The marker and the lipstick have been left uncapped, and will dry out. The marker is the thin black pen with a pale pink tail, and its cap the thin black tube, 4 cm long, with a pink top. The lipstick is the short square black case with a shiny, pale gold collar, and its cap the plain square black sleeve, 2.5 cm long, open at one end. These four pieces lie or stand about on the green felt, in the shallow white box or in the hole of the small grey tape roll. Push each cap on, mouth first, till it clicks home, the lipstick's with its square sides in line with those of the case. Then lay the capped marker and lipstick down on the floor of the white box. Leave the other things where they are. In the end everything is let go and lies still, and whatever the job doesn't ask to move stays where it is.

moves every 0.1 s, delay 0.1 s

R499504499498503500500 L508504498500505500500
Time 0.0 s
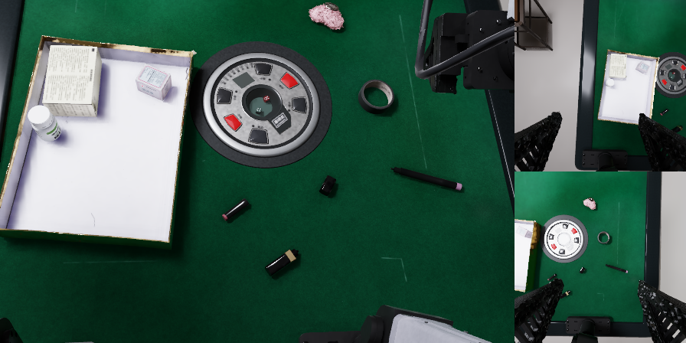C567 R568598319499590544600500504094 L430598314499589545600498507094

R497507499496505501500 L517508496501511500500
R491521496492510502500 L540519489501518500500
R487535494488515503500 L562524484504525500500
R485545492486518502500 L576526480506527500500
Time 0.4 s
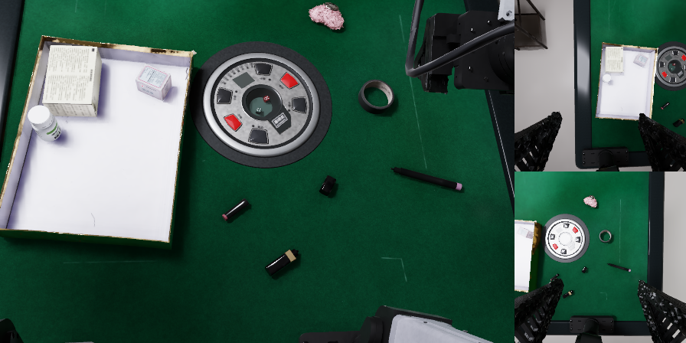C567 R564603318498593538600503500094 L440606310506591541600497492094

R487545494488520502500 L576526482507525500500
R488543497490520501493 L572528485507521499493
R488543499491520501493 L569531488506517499493
R488543500492519500486 L568532489506515499487
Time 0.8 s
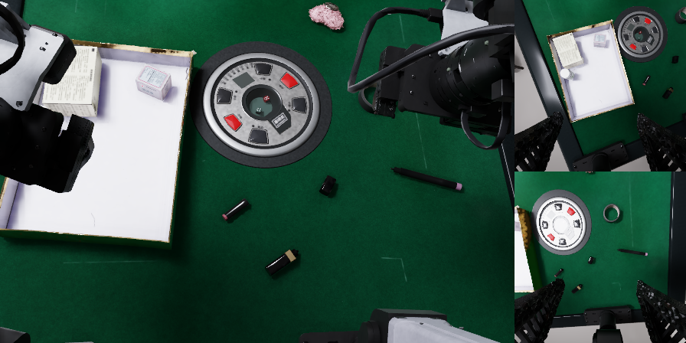C567 R558618315499597523599504485087 L467618300520590538591497459088

R487544500492519500489 L569531491507513498490
R487545499492519500483 L570531492508512497483
R487545499493518500488 L571532493508512497488
R488545499493518500484 L572535494507512497483
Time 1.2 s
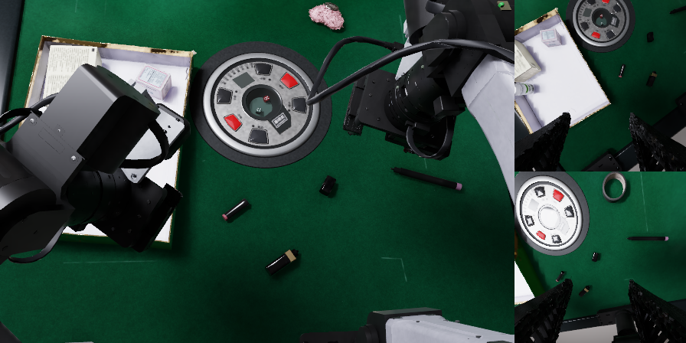C567 R552633313500599511595503470066 L490631291528590533579498439067

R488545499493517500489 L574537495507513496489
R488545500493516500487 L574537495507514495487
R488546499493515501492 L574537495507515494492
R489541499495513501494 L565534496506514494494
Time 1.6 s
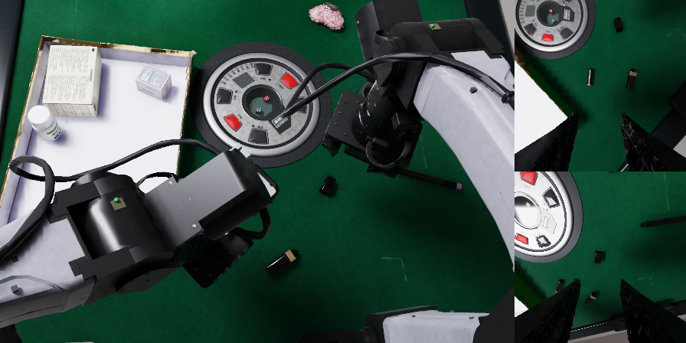C567 R549647312501600502590500457048 L512647285533590528565500424049

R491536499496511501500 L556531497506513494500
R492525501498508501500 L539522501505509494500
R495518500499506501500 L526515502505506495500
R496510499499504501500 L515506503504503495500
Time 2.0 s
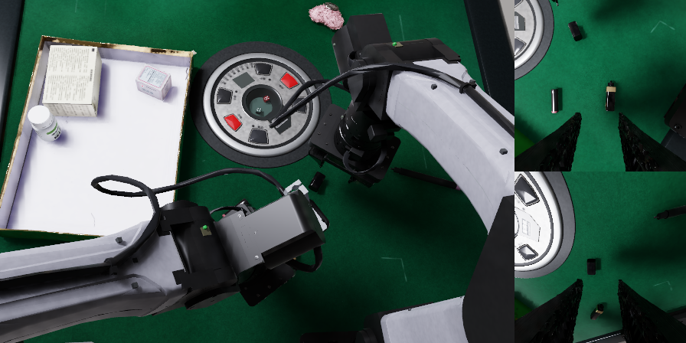C567 R547656313501600501587499450046 L524657283538589526558499419047

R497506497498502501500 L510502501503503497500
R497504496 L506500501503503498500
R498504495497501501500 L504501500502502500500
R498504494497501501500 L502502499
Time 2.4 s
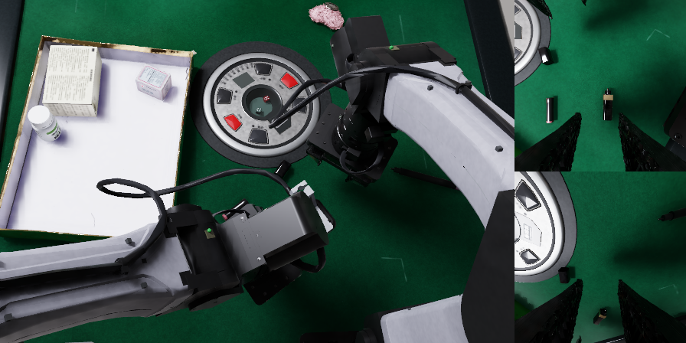C567 R547657314501600502586500449046 L526657284541587527558499418047

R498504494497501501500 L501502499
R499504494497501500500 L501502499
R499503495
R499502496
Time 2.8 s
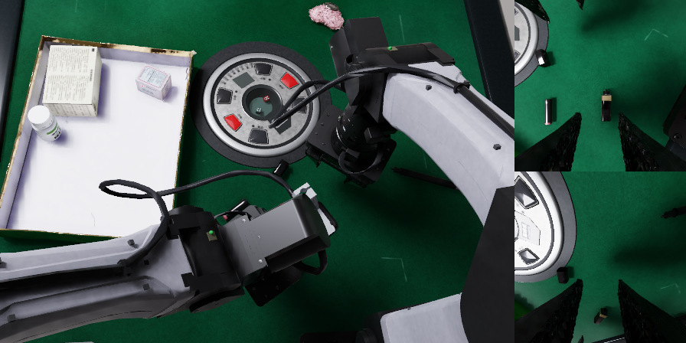C567 R546658313500600500586500449046 L527657283541587527556499417047

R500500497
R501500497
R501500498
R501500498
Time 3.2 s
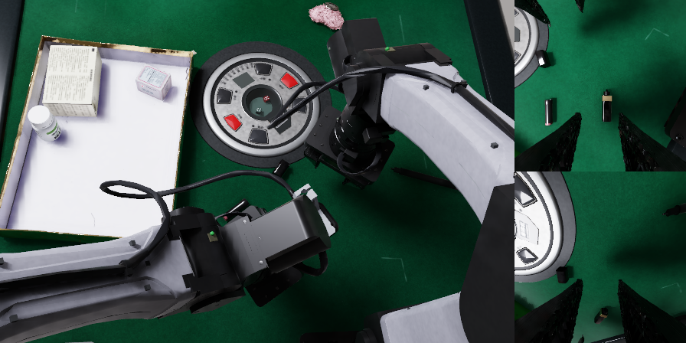C567 R546658313500600500586500448046 L527657283541587528556500417047

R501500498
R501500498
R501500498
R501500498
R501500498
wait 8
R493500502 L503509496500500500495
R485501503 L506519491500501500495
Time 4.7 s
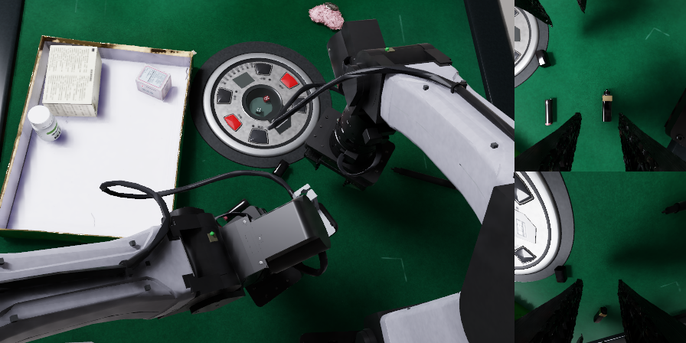C567 R546658312500600499586499448046 L527658283541587528556500417045

R479502505 L506525492500500499494
R476501508 L506524496
R475498513502502501500 L506516502501497496500
R474496516504502501500 L508511504502498496500
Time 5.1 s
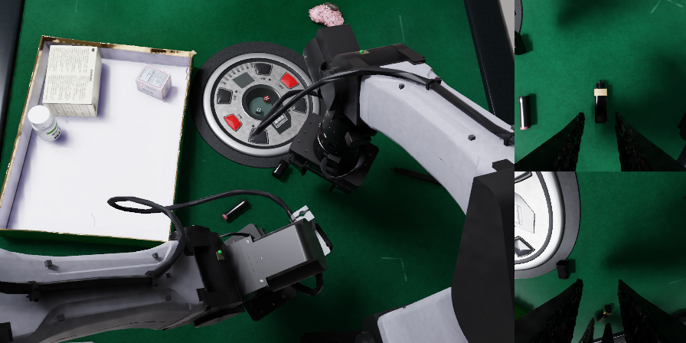C567 R540660311501600496587497450046 L526668279538589526554501416039

R474496516504503502500 L508506504502498496500
R474497515504503502500 L507504504501498496500
R473502516504503502494 L505500504501498497500
R472508517504502502494 L503500503
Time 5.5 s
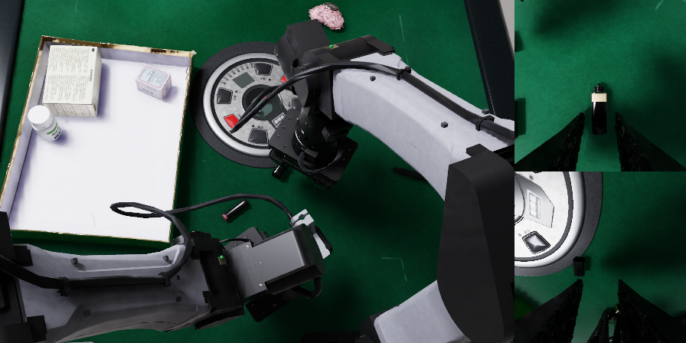C567 R534661312502600495586496450043 L528670280541587527554501416039

R478515517505502502494 L501500502
R484518518506502503500
R489516519507502503500
R492516515506502503500
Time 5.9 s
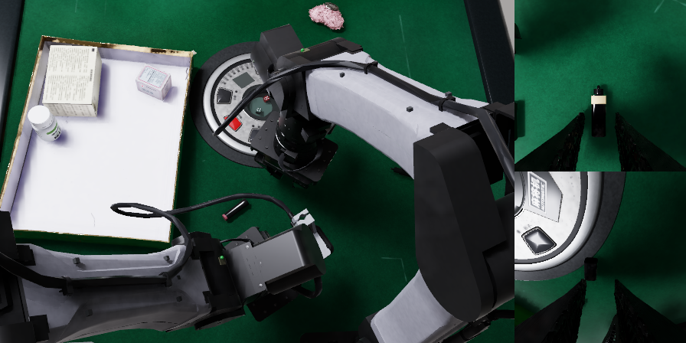C567 R530666314502600495586496449037 L528670280541587528554501416039

R493514512505501502500
R493511511505501502500
R493507512505501503500
R493504511505500502500
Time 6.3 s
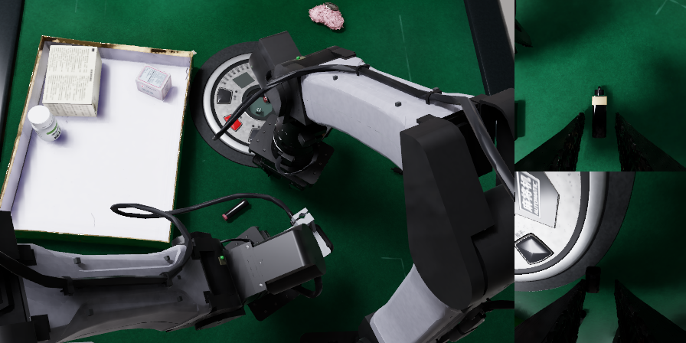C567 R529669314502600495586496449037 L528670280541587528556501417039

R494503510504500502500
R495502509504500502500
R495502508504500502500
R495502508503500502500
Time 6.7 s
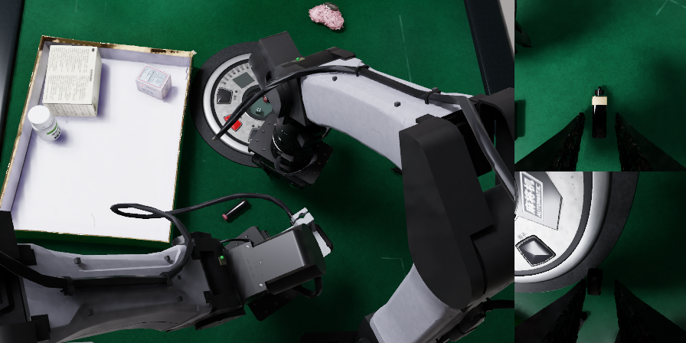C567 R529669315501600496586497448037 L528670280541587528556501417039

R495502507503500502500
R496501506
R497501505
R497501505
R497501505
R497501504
R497501505
R498501504
R498501504
R498501504
R498501504
R498501504
R498501504
R498501504502500500462 L500500500500500500461
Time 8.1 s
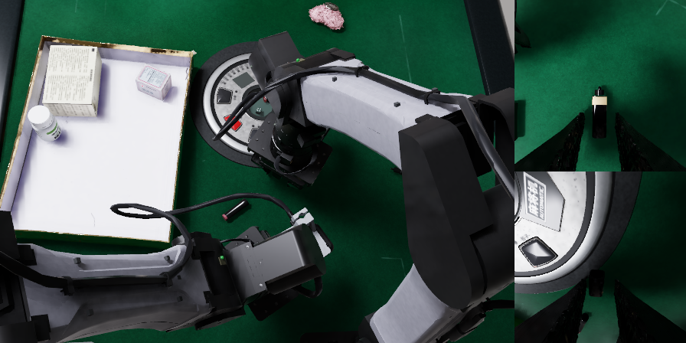C567 R529670315501600497586498448037 L528670280541587528556501417039

R498501504502500500462 L500501500500500500461
R502501500500500499485 L500500499499500500485
R504501498498500498486 L500501499499501500486
R504501498499500498486 L500501498499501500486
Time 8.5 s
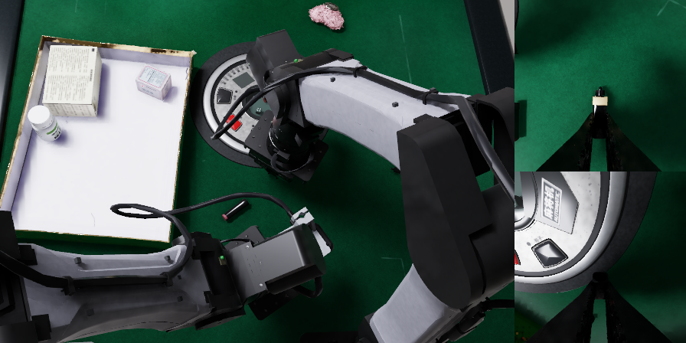C567 R527670317498600500586501449014 L528670281541587529556501417015

R504501498 L500500498499501500486
R504491497 L499493498
R504480497 L497485500
R502463492498494502490 L486469504500502500490
R500446488499487506490 L476453509501503500490
R499443477498474512490 L466444517508511502490
R499447469497463517490 L459446519514521505490
R499460463496456520490 L456457517518529509490
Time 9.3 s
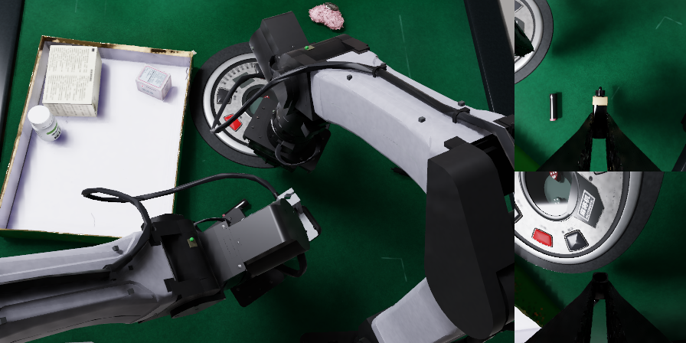C567 R524658317488599504593513465014 L520656287542585533552507415015

R499469459494453522490 L453467514520534512490
R496475455494451523490 L454477509521537514490
R494478451494450524490 L458480508522539514490
R492479449495449525490 L463480506522540514490
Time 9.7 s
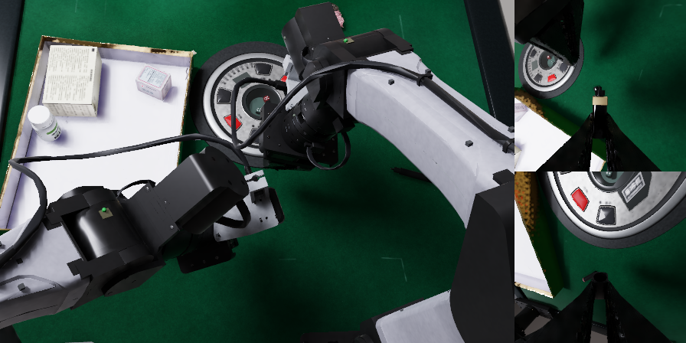C567 R522653311469595493595532507014 L505647294543581539526530408015

R491478449496449527490 L467480507523540513490
R489478448495450528490 L470482505523541512490
R488480448494450528490 L473484503523541512490
R485482449493451527490 L478485500523541511490
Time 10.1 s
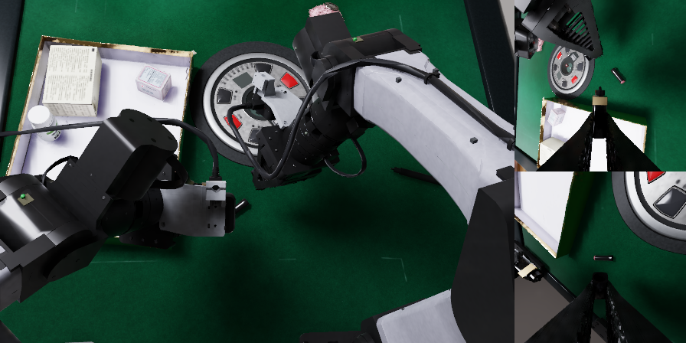C567 R519650302455586476571551549014 L493642300546578542492551414015

R482480452494452527490 L484486498523542510490
R479475461495458526490 L492489495521538509490
R477472467495463524490 L499491492518535507490
R481472475494475518490 L506493489513526504490
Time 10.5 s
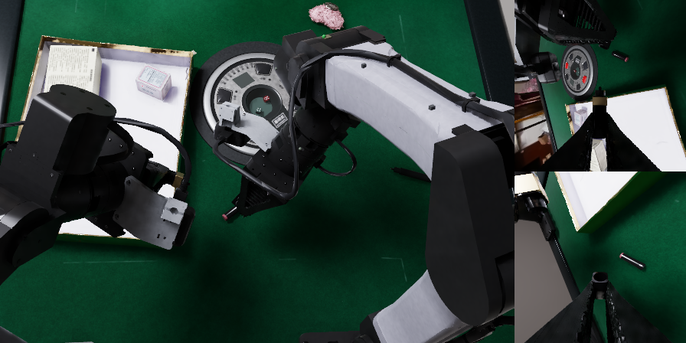C567 R512651295454577455532561572014 L488640302551575542461564433015

R485473479493485512490 L509494489509518501490
R493475482492493507490 L508494490505511499490
R498477483491497504490 L507493493504507498490
R501479483491499502490 L506491494503506497490
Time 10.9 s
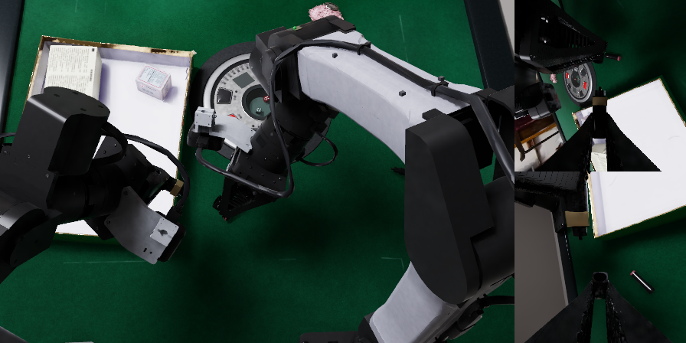C567 R508649294453574451518562576014 L488641301553575540452565441015

R502480483491499502490 L506491494503505497490
R502480484491499501490 L506491494503505497490
R502480484491499501490 L506491495503505497490
R503482485491500501490 L505493495502504497490
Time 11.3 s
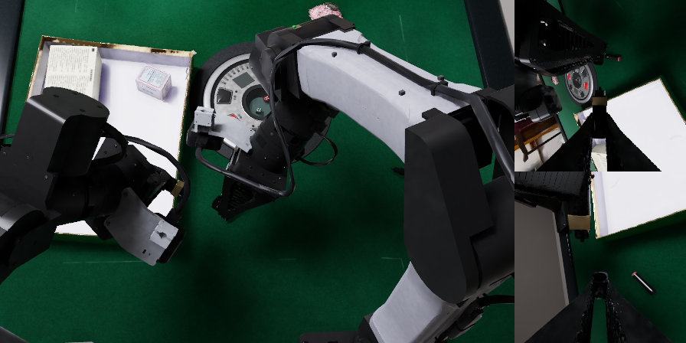C567 R507648294452572450516563576015 L489640301555573540452567444015

R504485485492500500490 L504497496500503498490
R505489487493500499490 L502499497
R505492490495500498490
R504494493497500498490
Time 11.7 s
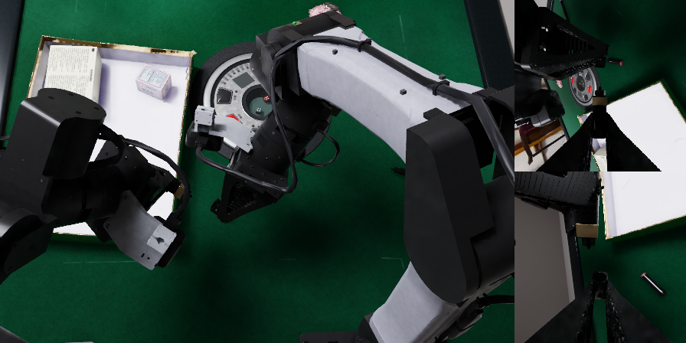C567 R508646291452569446515568572015 L490639300557572539451568445015

R503495497
R501497499
R501498500
hold
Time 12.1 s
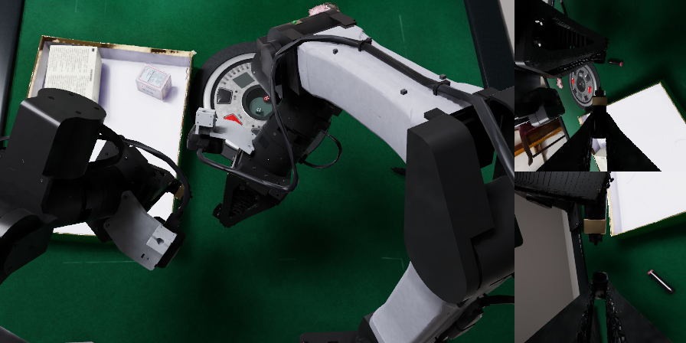C567 R508645290453568444516569571015 L490639300558572539451568445015

hold
hold
hold
hold
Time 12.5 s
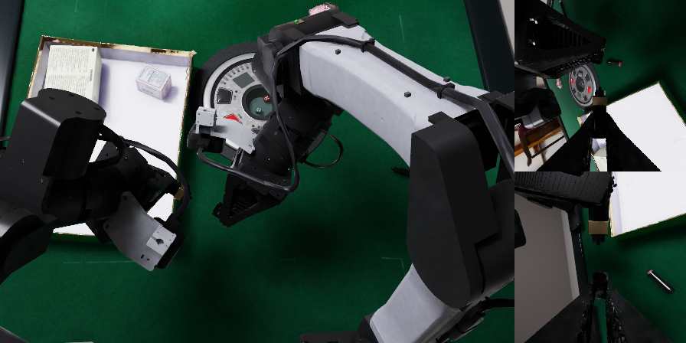C567 R508644290452568445515568571015 L490639299557573538451568445015

R495500500
R491499500499500500490
R490499500
R491499502
R492500502
R492500503
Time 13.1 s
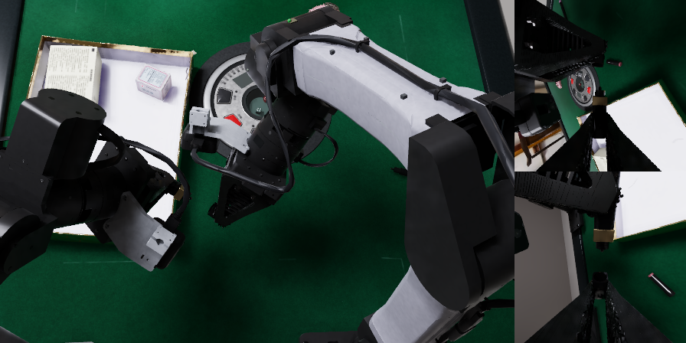C567 R506643290453569445515568572015 L490639299557573538451568445015

R491500503
R491501503
R491502503
R492503502497501499490
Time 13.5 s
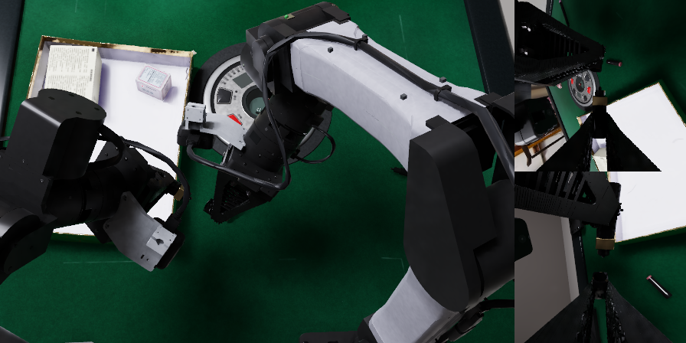C567 R505642290453569446514567573015 L490639299557573538451568445015

R492503503497501499490
R491504503497501499490
R490504504
R491505505
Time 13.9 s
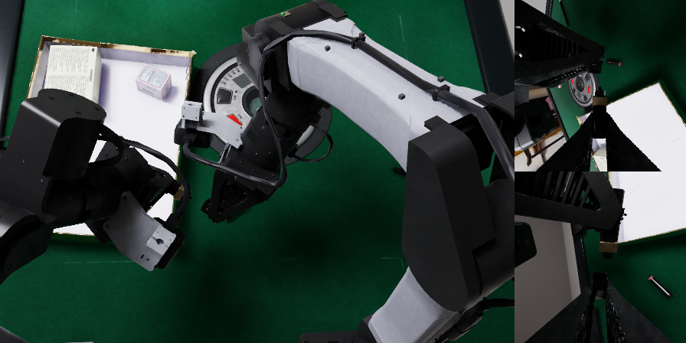C567 R504641290454569445516568572015 L489639300557573538451568445015

R491505506
R492506507
R492506507
R492506507
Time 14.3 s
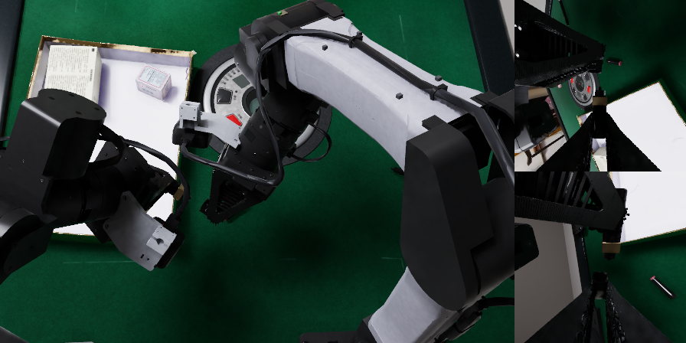C567 R504641290454569444516568571015 L489639300557573539451568445015

R492506506
R492505506
R493503505
R494502505502501503490
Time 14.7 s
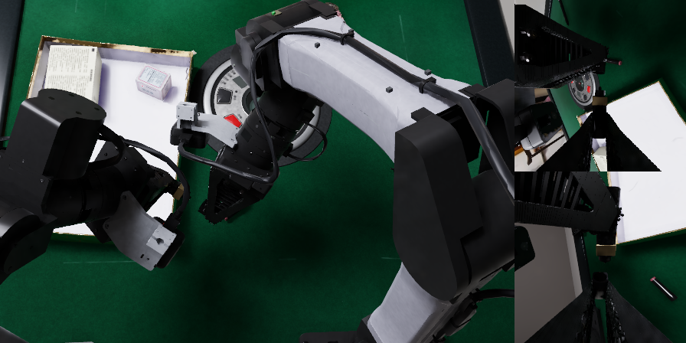C567 R504643290455568443517570570015 L489639300557573539451567445015

R495500505502501503490
R497499503
hold
hold
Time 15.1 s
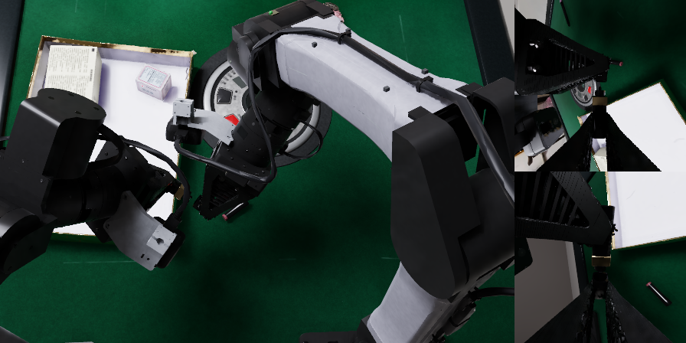C567 R502643291453568444516569571015 L490639300557572539451568445015

hold
R497499501500500500508 L500501500500500500508
R493498502
R490497504
R490496505
R494498503
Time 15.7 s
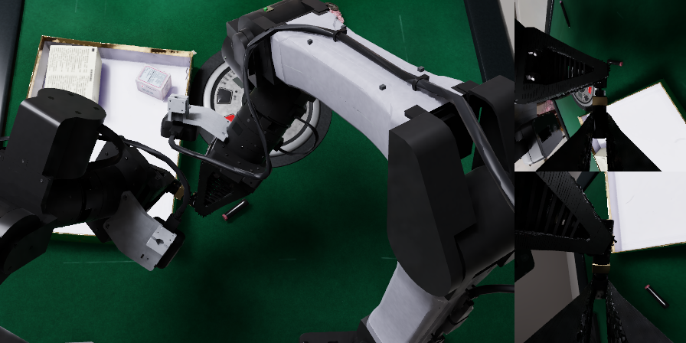C567 R500642293453569445515568572015 L490639300557572539451568446016

R494497503500500501500 L502501497
R495496502 L504502495498501499500
R493495503500500502500 L506502493498502498500
R493494503500501503500 L507503492497503498500
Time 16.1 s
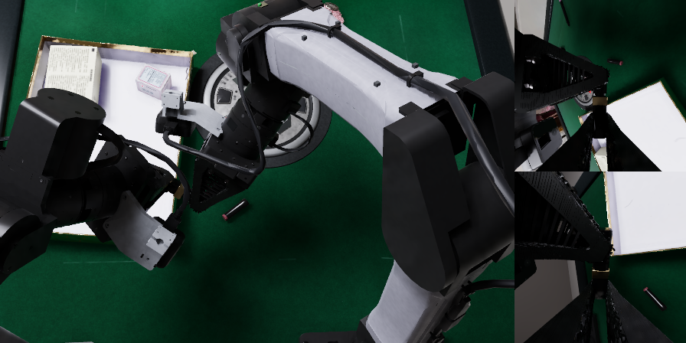C567 R499642293453569445516568571015 L490639300557572539451568446016

R493494503501501504500 L507503492497503498500
R493494503501501504500 L507503492497503498500
R493494503501501504500 L507503492497503498500
R493494503501501504500 L507503492497503498500
R493494503501501504500 L507503492497503498500
R493494503501500504500 L507503492498503498500
R493494503501501504500 L507503492498503499500
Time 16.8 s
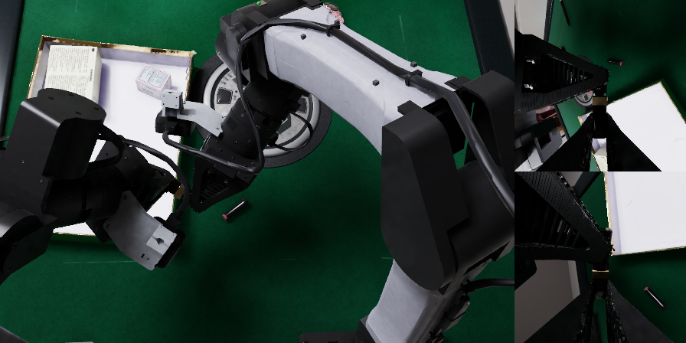C567 R499641293453569444516569571015 L490639300557572539451568445016

R492495504501501504500 L506503493498503499500
R492495504501501504500 L505503493498503499500
R491495504502501505500 L505503494498504499500
R491495504502501505500 L505503494499504499500
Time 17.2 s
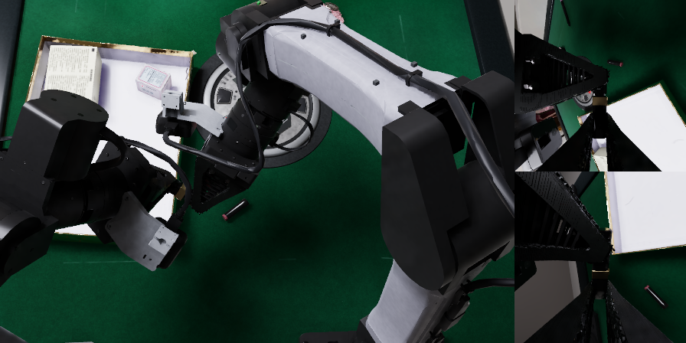C567 R499641293454569444516569571015 L490638300557572539452568445016

R491495504502501505500 L505503493499504499500
R491495504502501505500 L505503493499504499500
R492495504501501505500 L505503494499504499500
R492495504501501504500 L505503493499504499500
R492495504501501504500 L505503494499504499500
R491495504502501505500 L505503493498504499500
R491495504501501505500 L505503493498504499500
R492496504501501505500 L505503493498504499500
R491494504501501504490 L507503492498504499490
R491492504501501504490 L509503490497504498490
R488489506502501506490 L511504486496505498490
R485487507502501508490 L513505483496507497490
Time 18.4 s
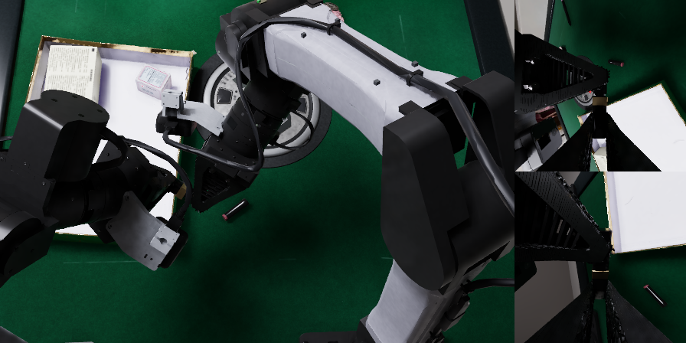C567 R500641293455570444517568571015 L490638299557572540453568444015

R482486507502502509490 L513507481495508498490
R480485508502502510490 L514508479495509498490
R478485508502502511490 L515510477494510498490
R476484509502503513490 L516511475493511497490
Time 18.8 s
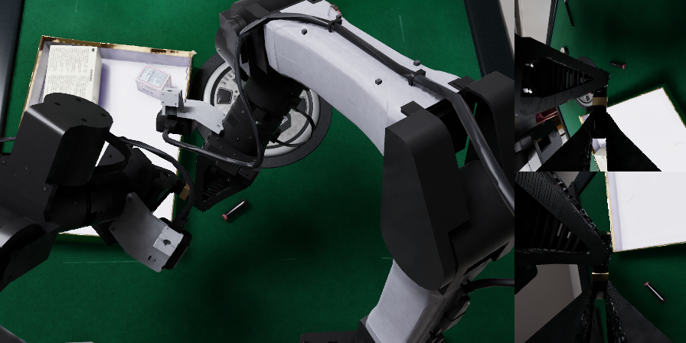C567 R500640293457570444517568572015 L491637299557571541454569444015

R473483510502503514490 L517513473492513497490
R472484510502504514490 L516514473492513497490
R472484511502504515490 L516514474492513498490
R471484510502504515490 L516514473492514498490
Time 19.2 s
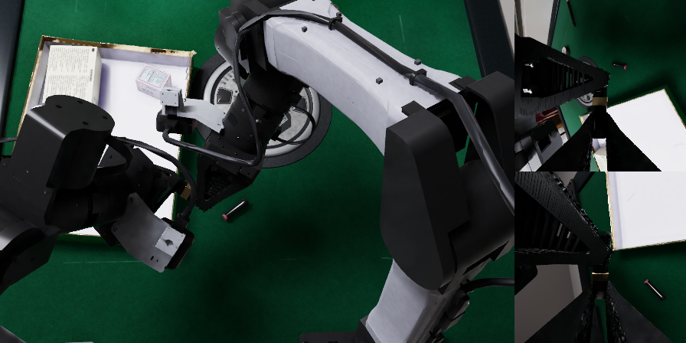C567 R501639293458571443517568572015 L492637299558570541455570444015

R471484510502504515490 L516514473492514498490
R471484510502504515490 L515514473492514498490
R471484510502504515490 L515514473492514498490
R471484510502504515490 L515514473492514498490
R471484510502504516490 L515514473492514498490
R471485510502504516490 L515514473492514498490
R471485510502504516490 L515515473492514498490
R471485510502504516490 L515515473492514498490
R471485510502504516490 L515515473492514498490
R471484510502504516490 L515514473492514498490
R471485510502504516490 L515514473492514498490
R500500500500500500490 L500500500500500500490
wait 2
R498500501
R500501500 L499500501501500500490
R502503499500500499490 L497499503501499501490
R502503500 L497499503
R502503500 L497499503
R502503499 L497499503
R502503499 L497499503
R502503500 L497499503
R502503500 L497499503
R502503499 L498499503
R502503499 L498499503
R502503499 L498499503
R502502499 L498499503
R502502499 L498499503
R502502499 L498499502
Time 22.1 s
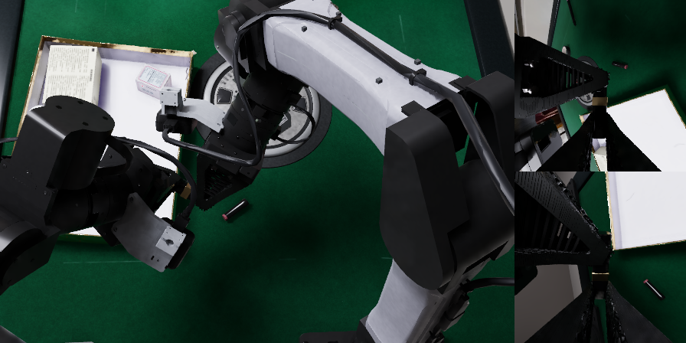C567 R501639293458571444517567572015 L492637299557570542455570444015

R502502499 L499498502
R502502499 L499498502
R502502499 L499498502
R503501499 L499498502
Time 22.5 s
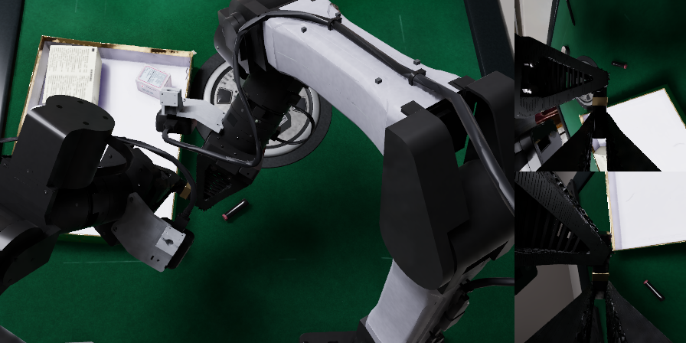C567 R500639293458571444517567572015 L491637299557571541455569444015

R503501499 L500498502
R502501499500499499524 L500498502
R502501499500499499524 L500498502
R503501498500499499517 L500498502
R505499496498499498500 L500497502
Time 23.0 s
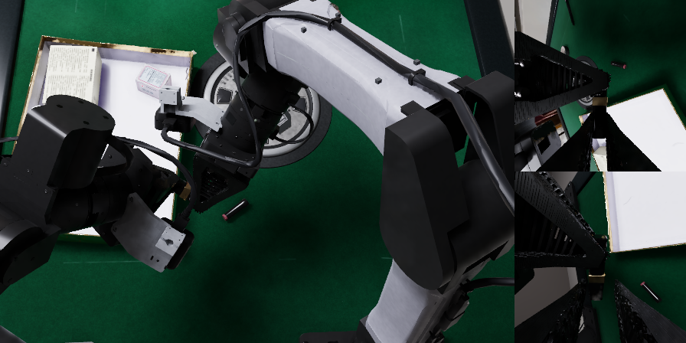C567 R500640294457571445516566573037 L491637299557571541455569443015

R505499495498499498500 L499498502
R505499495498499497500 L499498502
R514498496498499497500 L494492505
R524497497498499497500 L488486507
R547498502503499497500 L482488510494489496490
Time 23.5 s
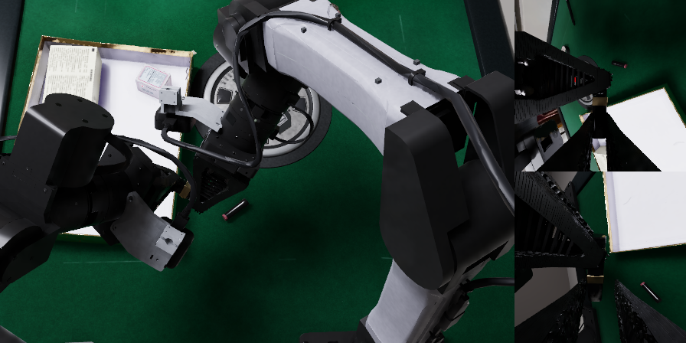C567 R501640294457571444517567572037 L490635301557570543456570444015

R567497509509499496500 L479495509486479492490
R580497515515497495500 L481507506479471488490
R583498517519495494500 L481514506474465486490
R583503517520493493500 L482520507472461484490
